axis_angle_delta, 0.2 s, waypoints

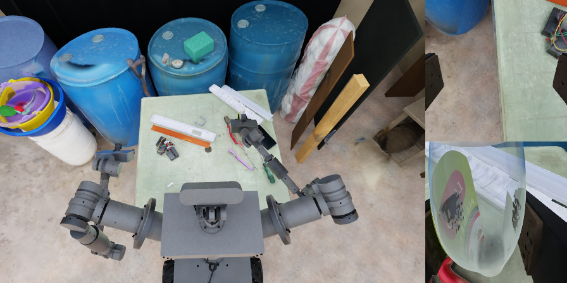R 637 -198 92, 87 -4 -50, -5 -100 0, 34. L 368 432 197, 56 -2 -83, -2 -100 1, 78. Camera -173 1 1326, 46 -1 -89, -3 -100 0

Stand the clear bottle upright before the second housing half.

right position: 0.0 0.0 0.3; rotation: 0.16 -0.88 0.44 0.2; gripper: 2.6
left position: 0.0 0.0 0.0
